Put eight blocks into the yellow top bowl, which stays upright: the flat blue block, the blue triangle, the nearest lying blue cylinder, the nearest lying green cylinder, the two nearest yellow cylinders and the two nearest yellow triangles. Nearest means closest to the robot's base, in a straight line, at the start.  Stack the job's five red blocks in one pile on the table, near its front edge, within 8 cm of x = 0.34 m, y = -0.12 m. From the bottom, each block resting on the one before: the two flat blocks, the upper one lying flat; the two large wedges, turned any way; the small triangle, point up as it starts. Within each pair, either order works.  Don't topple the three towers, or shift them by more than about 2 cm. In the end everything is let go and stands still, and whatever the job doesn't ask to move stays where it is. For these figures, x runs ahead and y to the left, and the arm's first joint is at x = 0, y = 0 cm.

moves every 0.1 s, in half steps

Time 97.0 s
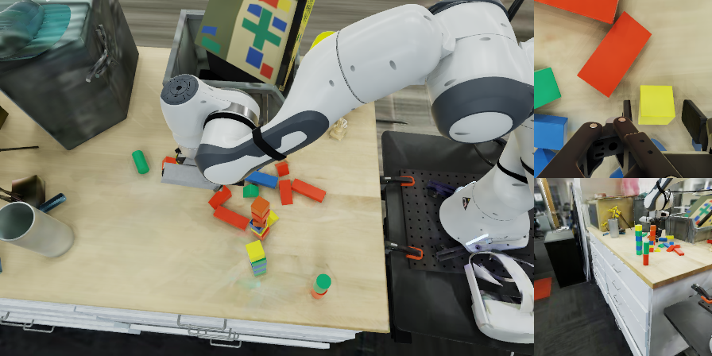C563 R462707354500600501402500518051e570590338

R500500500499502502494
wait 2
R504502500
R504502500
R504500500
R504500500
R504500500
R504500500
R504500500500500500460
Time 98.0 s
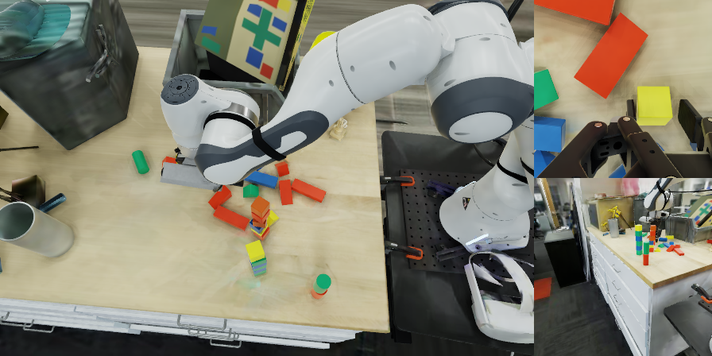C563 R461707354499600501402499519045e569590338

R504500500500500500460
R504500500500500500460
R504500500500500500467
R504500500500500500471
R504500500500500500471
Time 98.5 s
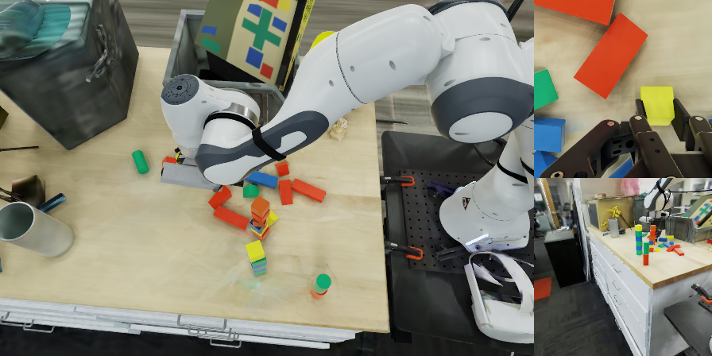C563 R461707354499600501402499519029e569590338

R504500500500500500471
R504500500
R506500501
R506500501
R506500501
R506500501
R506500501
R504500500
R504500500
R504500500
R504500500
R504500500
R504500500
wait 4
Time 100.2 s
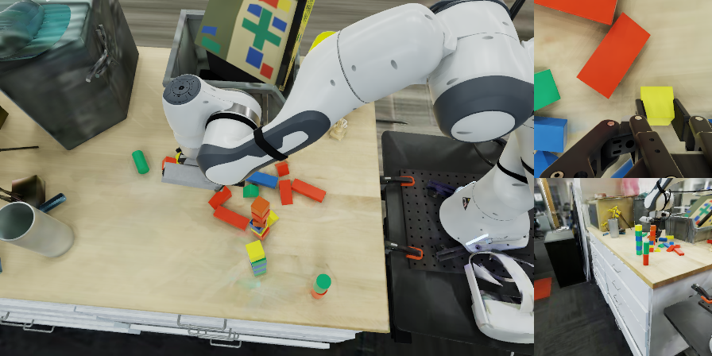C563 R462707354499600501402499519029e570589338

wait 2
R502480501
R502462501
R509430504499494497490
R516402509500488496490
R542380524502480496490
R565370536502472496490
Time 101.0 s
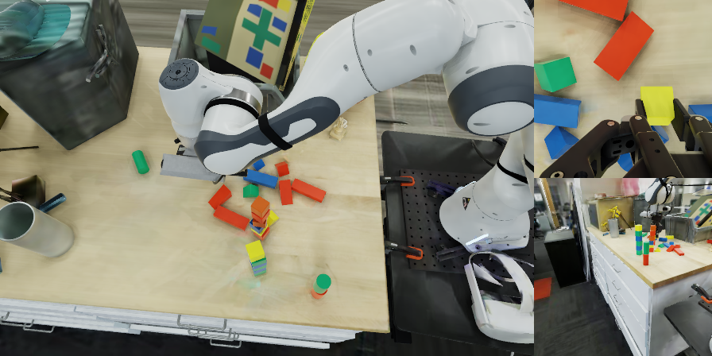C563 R464696355500600500401500515029e575585338

R583388544502470495490
R594410549504470495490
R595428548504470495490
R572452535504476495490
R572458535504476495490
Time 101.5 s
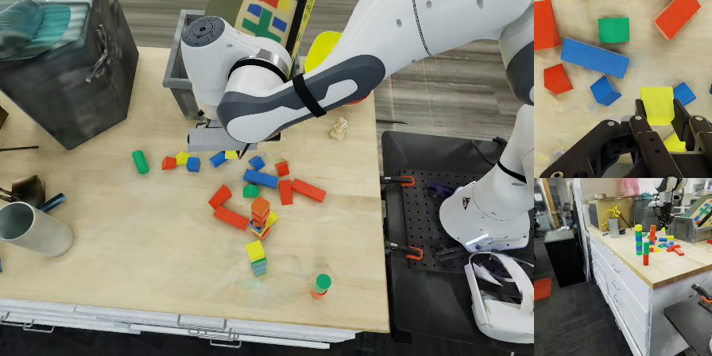C563 R478683362502600500400502501029e587574339

R573460538504474495490
R580458545504470495490
R565462541503476497490
R569458542503476497490
R574458545504472495490
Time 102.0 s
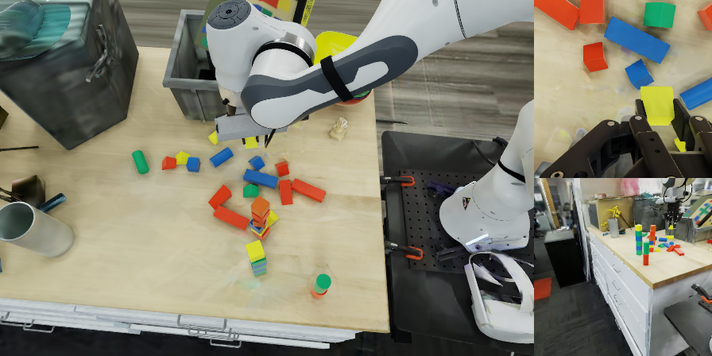C563 R490679367504600501401504488029e596568340

R583456549504468495490
R564462542505474498490
R568460544503474497490
R571460548503472497490
R579460554504468495490
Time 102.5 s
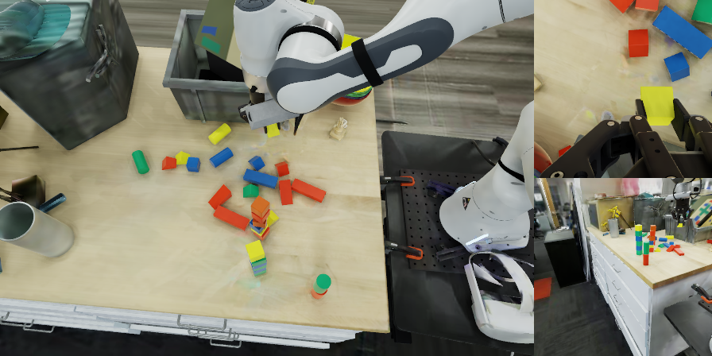C563 R503675373507600502404507473029e606564340

R563464546503474497490
R565464550503474497490
R568462553503472497490
R576462561504468495490
R558466551503474497490
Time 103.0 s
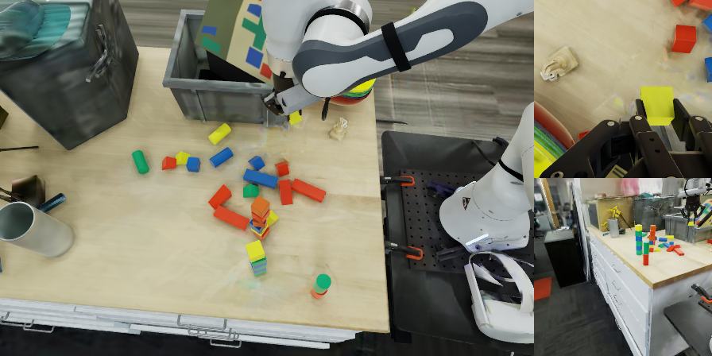C563 R516672380509600503409509459029e615561339

R558466555502474496490
R563468559502470495490
R570468569502466495490
R554470560503474497490
R555470562502474496490
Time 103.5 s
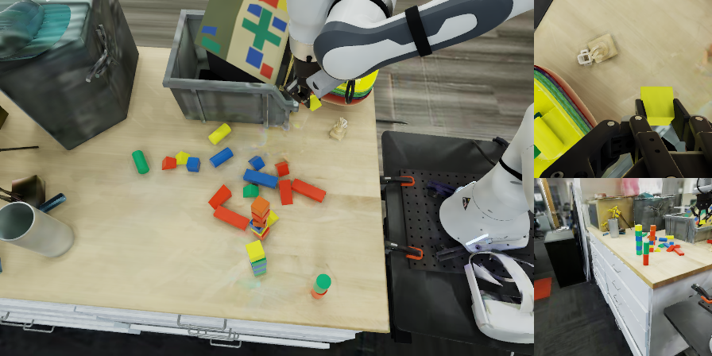C563 R528670389511599503417511445029e622560339

R557472568502472496490
R564472576502468495490
R550474564502474496490
R550476569502474496490
R550478573502472495490
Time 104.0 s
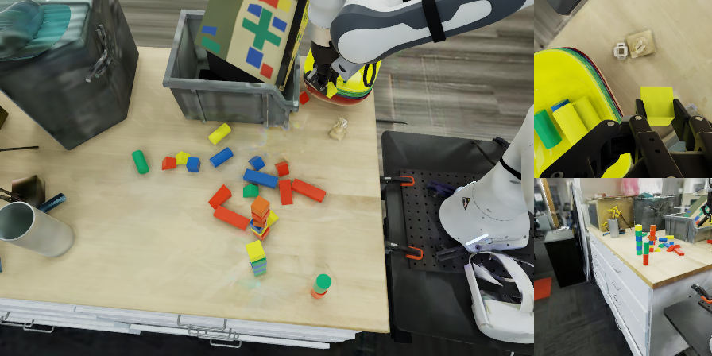C563 R538669398513599504426512433029e626559339

R557480583502470495490
R545480571502476495490
R545482575502476496490
R545484580502474495490
R552486589502472495490
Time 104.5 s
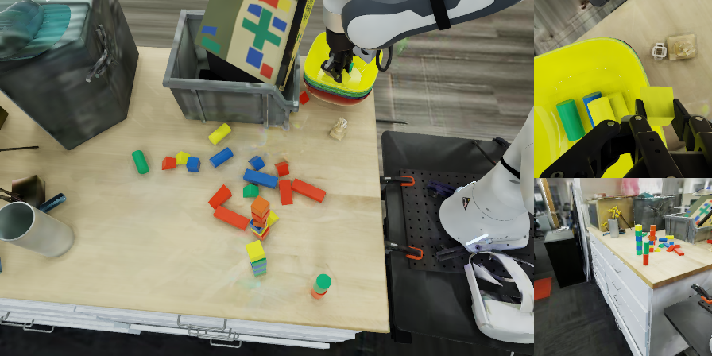C563 R546669408515599504436513425029e628559340

R538484575503478497490
R539492579503478497490
R538498585503476497490
R542506596504474495490
R530504584503478497490
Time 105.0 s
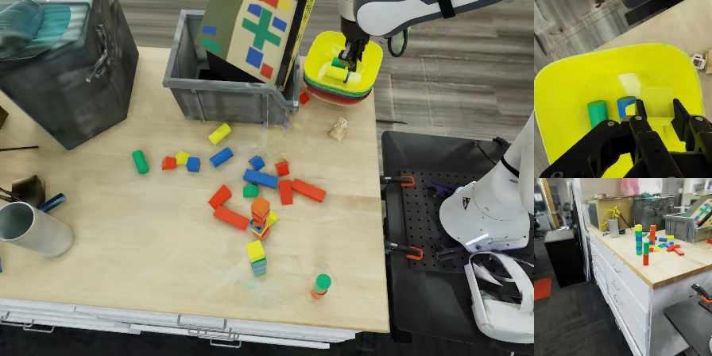C563 R556670418517598504446513417029e629559342

R529520586504480495490
R526532587504478495490
R527538589504478495490
R523552585504478495490
R516556575506480496490
